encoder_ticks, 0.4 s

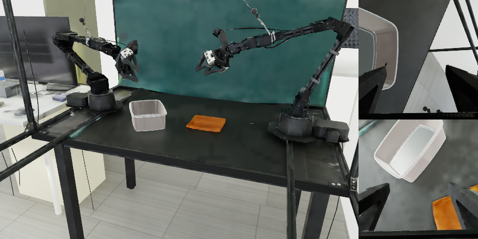R joints 1 -23 39 0 17 27, -6 -61 250, -1 83 -55, 89 -24 -38, 62. L joints -16 -57 64 6 24 -75, -66 213 222, -20 -84 -50, -47 -37 80, 63. Camera -1180 -363 522, 87 30 -38, 33 -95 0
2062,1783,2494,2049,2246,2354,62,1861,1394,2777,2113,2324,1199,63

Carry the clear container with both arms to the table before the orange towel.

2076,1913,2358,2035,2357,2444,62,1792,1459,2718,2137,2441,975,63
